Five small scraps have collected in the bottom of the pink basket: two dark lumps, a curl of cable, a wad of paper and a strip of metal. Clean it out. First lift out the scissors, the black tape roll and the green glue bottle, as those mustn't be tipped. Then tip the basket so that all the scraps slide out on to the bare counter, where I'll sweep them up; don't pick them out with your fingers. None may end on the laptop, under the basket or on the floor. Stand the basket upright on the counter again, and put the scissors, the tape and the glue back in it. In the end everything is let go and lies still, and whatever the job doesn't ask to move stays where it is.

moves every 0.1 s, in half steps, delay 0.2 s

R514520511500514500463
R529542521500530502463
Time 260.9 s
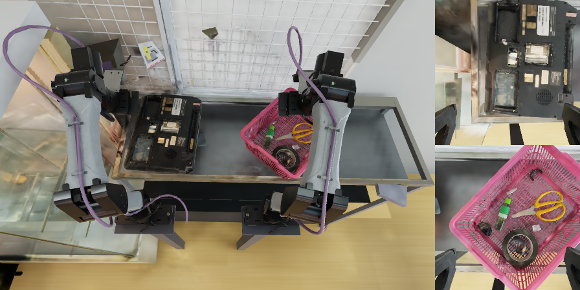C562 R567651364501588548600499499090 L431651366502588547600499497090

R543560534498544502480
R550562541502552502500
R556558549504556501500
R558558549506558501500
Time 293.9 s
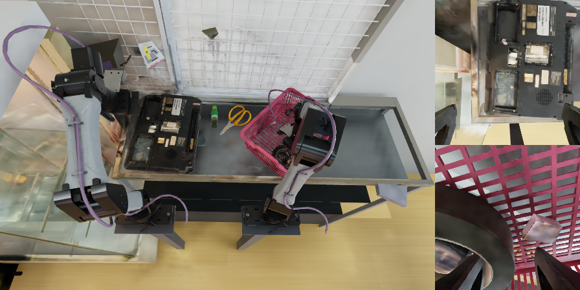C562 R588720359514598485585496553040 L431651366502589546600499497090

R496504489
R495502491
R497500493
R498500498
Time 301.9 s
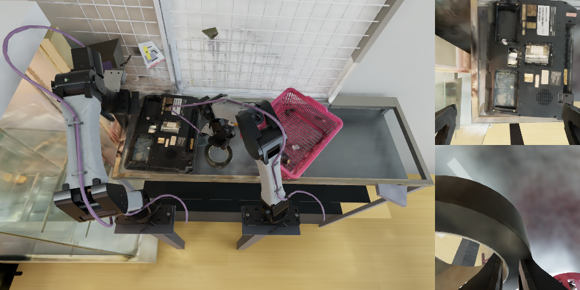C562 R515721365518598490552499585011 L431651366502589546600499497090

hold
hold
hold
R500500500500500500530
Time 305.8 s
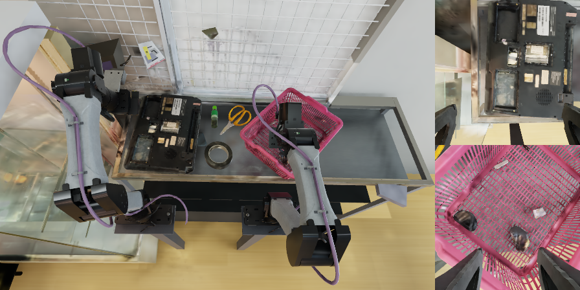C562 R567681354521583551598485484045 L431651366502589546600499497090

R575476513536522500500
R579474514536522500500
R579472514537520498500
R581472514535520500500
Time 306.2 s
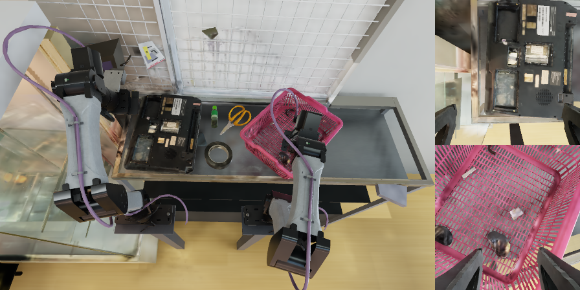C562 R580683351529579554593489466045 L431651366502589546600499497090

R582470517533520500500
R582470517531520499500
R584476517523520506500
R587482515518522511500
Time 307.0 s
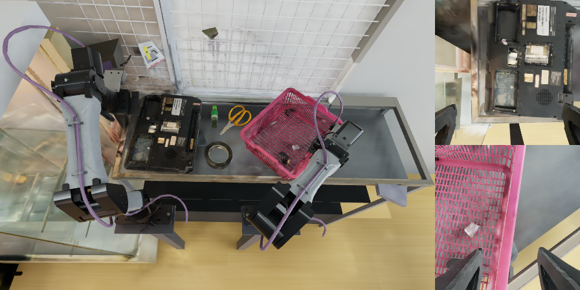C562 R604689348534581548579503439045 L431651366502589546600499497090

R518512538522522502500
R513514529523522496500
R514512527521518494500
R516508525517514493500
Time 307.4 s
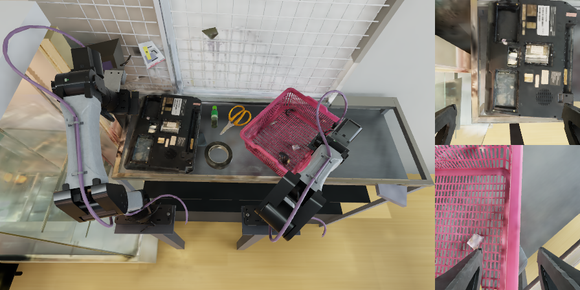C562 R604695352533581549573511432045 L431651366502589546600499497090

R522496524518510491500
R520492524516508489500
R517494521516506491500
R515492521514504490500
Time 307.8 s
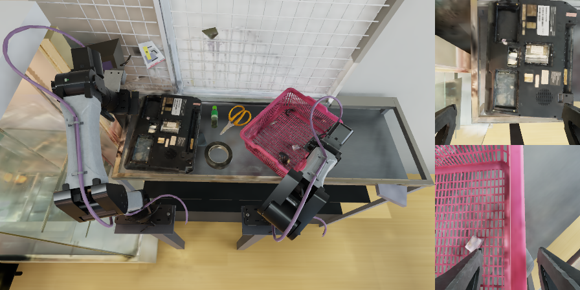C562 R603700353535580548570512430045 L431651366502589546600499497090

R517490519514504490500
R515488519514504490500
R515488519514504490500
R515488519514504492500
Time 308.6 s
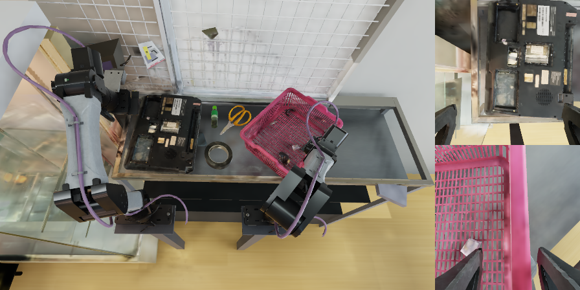C562 R603705354536580549570512429045 L431651366502589546600499497090

R514478515514502492500
R514478515512502492500
R514476515512502492500
R512478512511502494500
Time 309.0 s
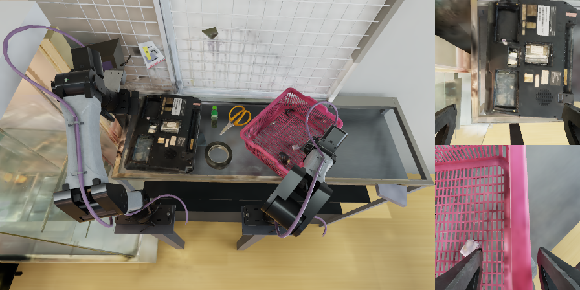C562 R603705354536579549570512429045 L431651366502589546600499497090

R508482510509502495500
R507486505507502497500
R504490503
R500496500
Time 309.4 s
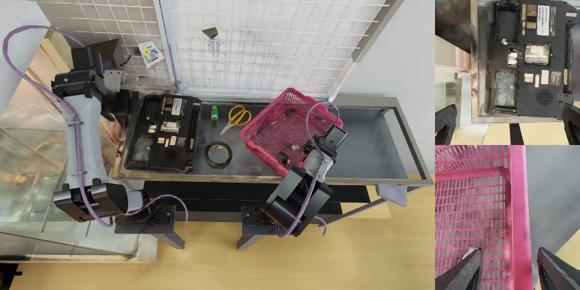C562 R605703356539576552569513429045 L431651366502589546600499497090

hold
hold
hold
hold
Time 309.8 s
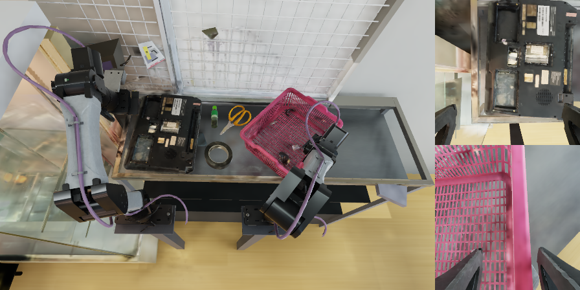C562 R605702356539575553569514429045 L431651366502589546600499497090

R503502494498500500495
R506502491498502500495
R504502491498502500460
R503502492498500500460
R501504494498500500479
R499504496498498502493
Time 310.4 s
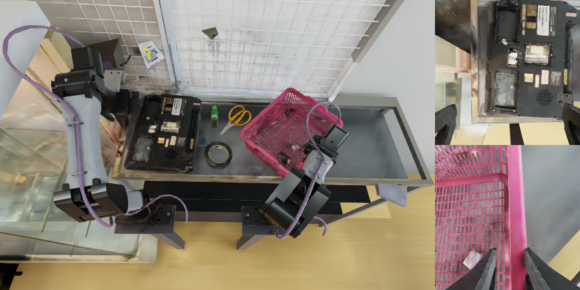C562 R606702356540575553569514429015 L431651366502589546600499497090

R499504496498500502493
R499504496498500502493
R499504496
R499504496
R499504496
R498502498
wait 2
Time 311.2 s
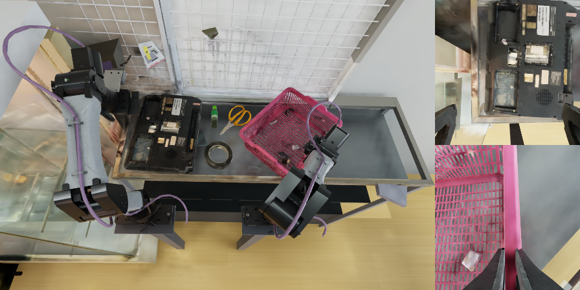C562 R606702355540575553569514429008 L431651366502589546600499497090

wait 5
R505482493496498497493
R512462488493498495493
R524440482490498488493
R534424482487496481493
R557414490486492475493
R576410497486486473493
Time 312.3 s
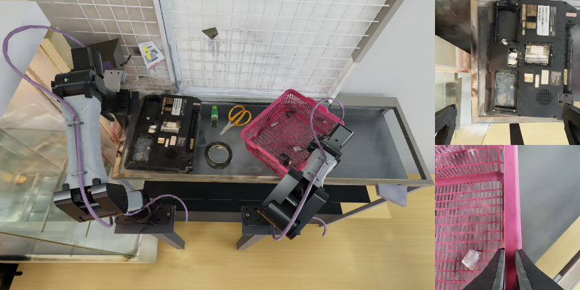C562 R607697352540578547569508428008 L431651366502589546600499497090

R596410511487480471493
R605412525489472470493
R611412538489466468493
R612410546492462466493
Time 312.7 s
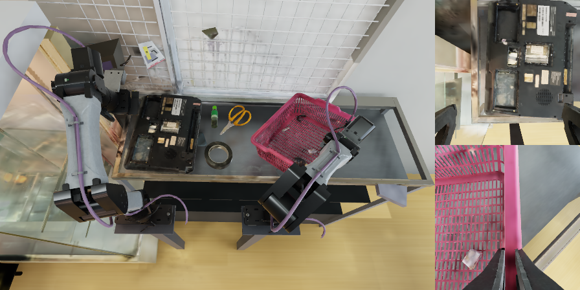C562 R620686349546580540573492432008 L431651366502589546600499497090

R612406556492458464493
R612404558492456462493
R609402564491456458493
R607404564492458456493
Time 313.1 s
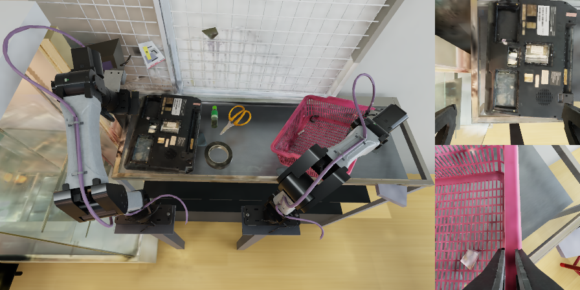C562 R638675353550577539581476446008 L431651366502589546600499497090

R604406565492458454493
R604406567492460452493
R602408565493460450493
R598410564493462448493
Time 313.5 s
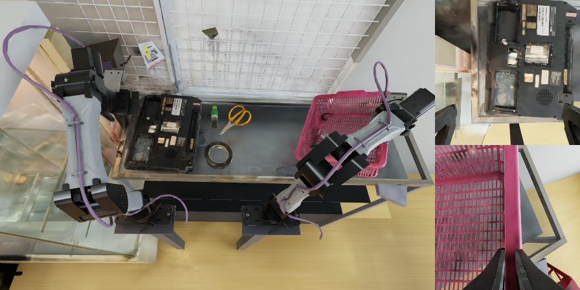C562 R654664361555572543583457465008 L431651366502589546600499497090

R589414560495462446493
R583418557498464443493
R573422556499468439493
R569420557502472433493
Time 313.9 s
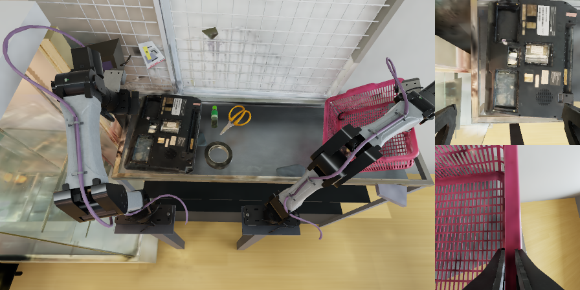C562 R667657367560565547578440483008 L431651366502589546600499497090

R563418560505476428493
R558418563507480424493
R548430563508484422493
R537442567508486422493
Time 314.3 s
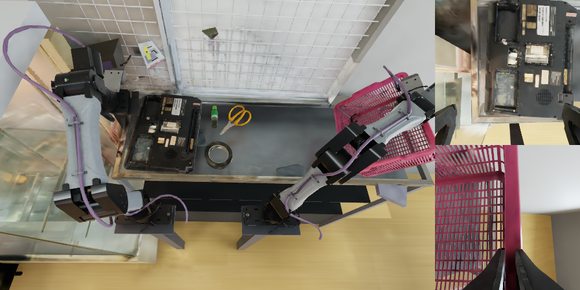C562 R675653372567553552564423495008 L431651366502589546600499497090

R519448564508488422493
R508442558510490419493
R488452547510494421493
R469462535510498422493
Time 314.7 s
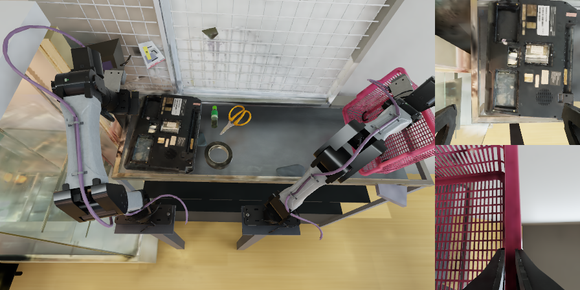C562 R676656380574536557543410501008 L431651366502589546600499497090

R457462523509502428493
R455460514506502434493
R457460511502504441493
R460462505499504447493
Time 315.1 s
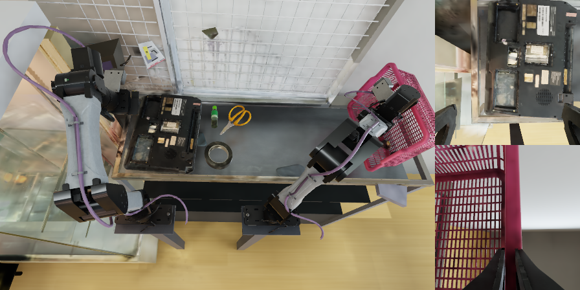C562 R670657385579514560518402499008 L431651366502589546600499497090

R463466502499506451493
R466470496498506455493
R467472494497506457493
R467476494497508457493
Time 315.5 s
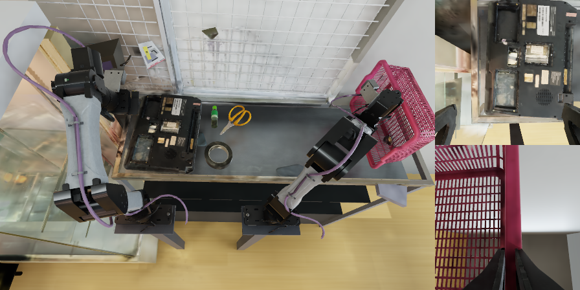C562 R664657387579500561501400499008 L431651366502589546600499497090

R465476494497508457493
R467478492499508459493
R473478491501508462493
R479476490502508466493
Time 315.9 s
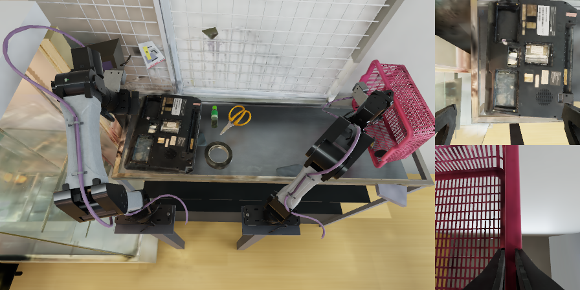C562 R658657388578491562488401501008 L431651366502589546600499497090

R483474493504508468493
R481470495503508470493
R478470496505506470493
R476468496505504470493
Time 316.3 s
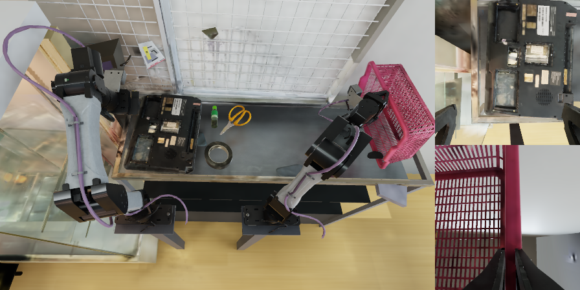C562 R655657388577486562479402504008 L431651366502589546600499497090

R483468495509504473493
R487466494508504477493
R491466494510504479493
R491466494511504482493
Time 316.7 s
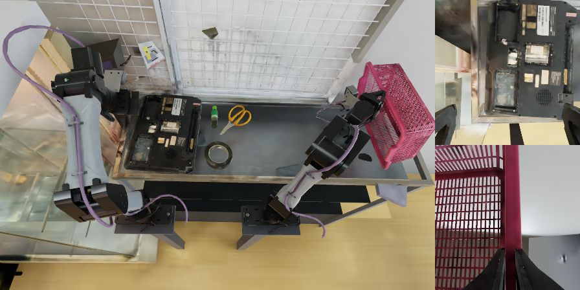C562 R653657388577483562474404506008 L431651366502589546600499497090

R491466494511502484493
R489466494511502484493
R491466494511502484493
R491464494513502486493
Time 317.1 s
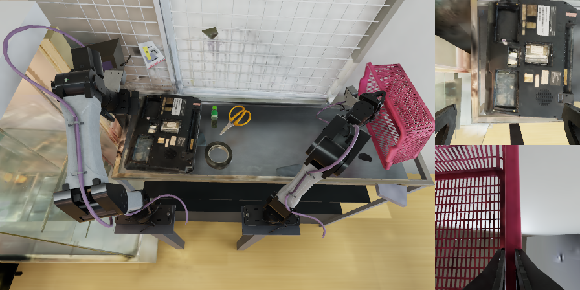C562 R653657388577482561472404507008 L431651366502589546600499497090

R493464495512500488493
R493464495512500490493
R495466495512498490493
R494472497509498494493
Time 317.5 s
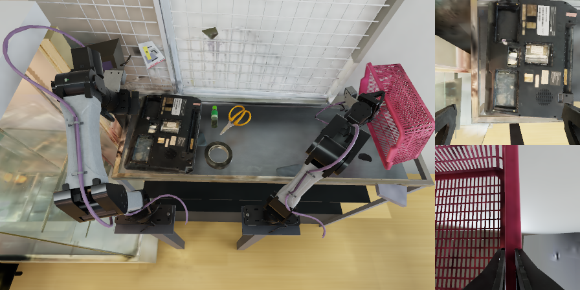C562 R653656388577479560470405506008 L431651366502589546600499497090

R496480497507498495493
R498490500
R500496500
hold
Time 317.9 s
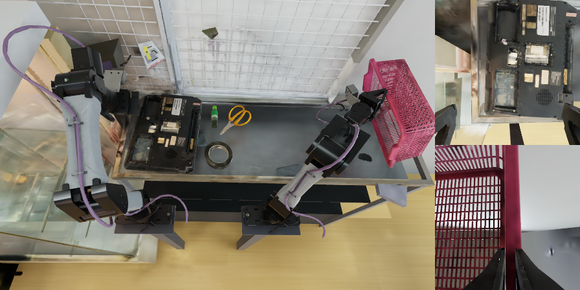C562 R652653387576474559466406503008 L431651366502589546600499497090

hold
hold
R519462495500500512493
R539426489502500523493
R556402483504498537493
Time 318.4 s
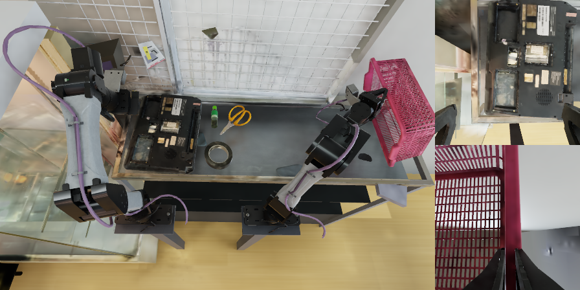C562 R652653387576475559467406503008 L431651366502589546600499497090

R566386473506500544493
R566420471505498552493
R563474479499496561493
R552542483496494570493
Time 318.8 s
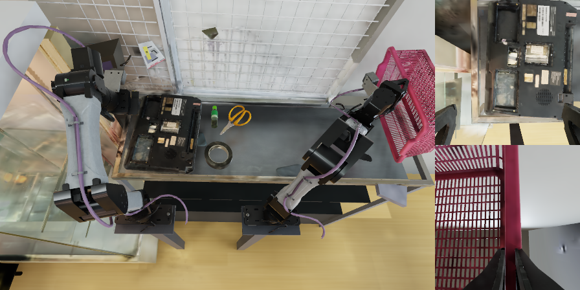C562 R663634384580481557479402497008 L431651366502589546600499497090

R541580485493494574493
R525570484495494574493
R517542485497496573493
R507518483502498569493
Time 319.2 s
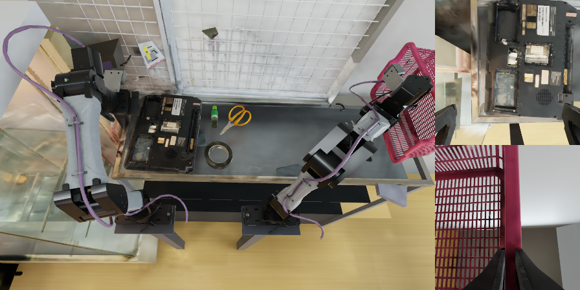C562 R671636381581504558508400497008 L431651366502589546600499497090

R499510482502498567493
R491528480502498569493
R487552481499500573493
R479572482497500577493
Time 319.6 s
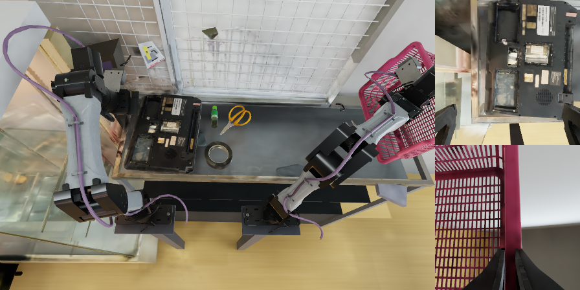C562 R673630378577521560531405493008 L431651366502589546600499497090

R470580485496500579493
R458586484499500577493
R448588483501502575493
R436598483501504575493
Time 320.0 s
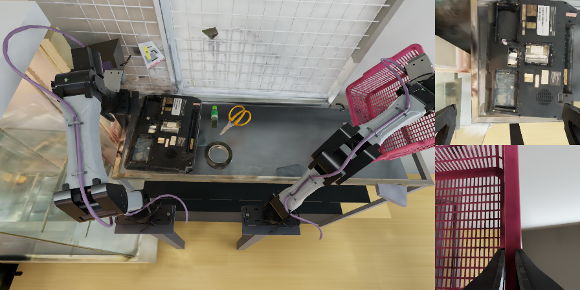C562 R672635377568541560556418492008 L431651366502589546600499497090

R428602483503504576493
R423604486504504572493
R417608485504504570493
R422594484502504559493
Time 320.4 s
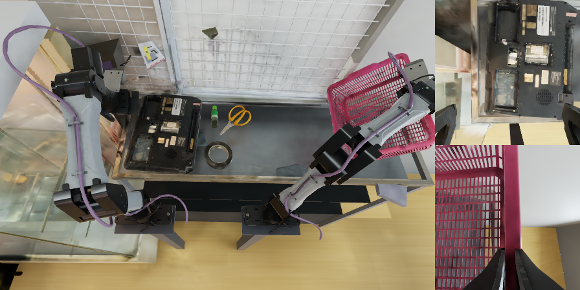C562 R664646376555557561577436490008 L431651366502589546600499497090

R416574483503504553493
R409554486508504548493
R409544486508504544493
R404550491508504544493
